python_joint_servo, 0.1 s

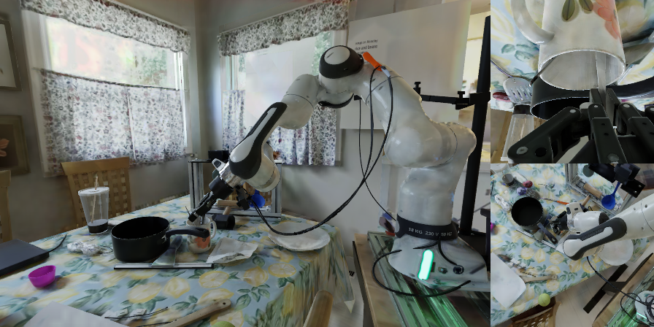R joints -48 43 52 -132 17 203 -55, 665 36 123, 66 26 -70, -36 93 0, 12. Camera 262 710 423, 30 -94 -16, -95 -30 -2
arm.servo_j([-0.841, 0.748, 0.914, -2.308, 0.293, 3.547, -0.957])
arm.gripper.move(0.012)

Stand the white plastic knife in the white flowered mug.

arm.gripper.move(0.028)
